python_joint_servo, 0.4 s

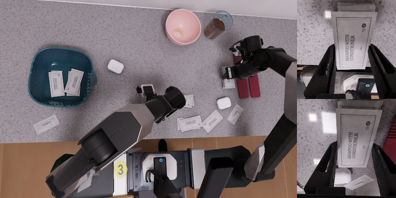R joints 4 122 -81 41 1 0, 359 -303 38, -1 -1 -100, 8 -100 1, 46. L joints -55 120 -74 40 6 -59, 200 59 46, -1 0 -100, 8 -100 0, 46. Camera 152 197 857, 14 -18 -97, -2 -98 18
right.servo_j([0.075, 2.121, -1.412, 0.723, 0.010, 0.000])
right.gripper.move(0.046)
left.servo_j([-0.966, 2.087, -1.291, 0.700, 0.104, -1.026])
left.gripper.move(0.046)

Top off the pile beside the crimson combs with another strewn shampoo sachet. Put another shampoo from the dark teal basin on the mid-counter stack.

right.servo_j([0.072, 2.131, -1.406, 0.700, 0.008, -0.003])
right.gripper.move(0.035)
left.servo_j([-0.970, 2.112, -1.271, 0.651, 0.105, -1.034])
left.gripper.move(0.020)
